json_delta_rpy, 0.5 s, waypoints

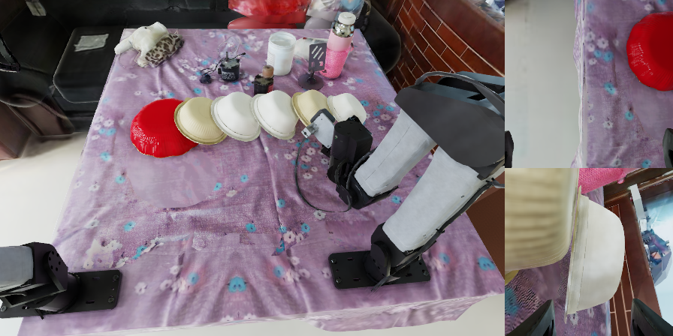R 335 -318 73, 89 -41 -22, 4 -41 91, 51. L 273 358 307, 48 1 -88, 1 -100 0, 98. Camera -101 -13 561, 55 -8 -83, -8 -100 5

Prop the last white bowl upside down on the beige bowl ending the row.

{"right": {"position": {"x": -14.8, "y": -18.2, "z": 61.0}, "rotation": {"roll": 2.5, "pitch": -0.7, "yaw": -6.0}, "grip": 0.53}, "left": {"position": {"x": 0.2, "y": 0.1, "z": -0.2}, "rotation": {"roll": 0.0, "pitch": 0.1, "yaw": 0.0}, "grip": 1.00}}
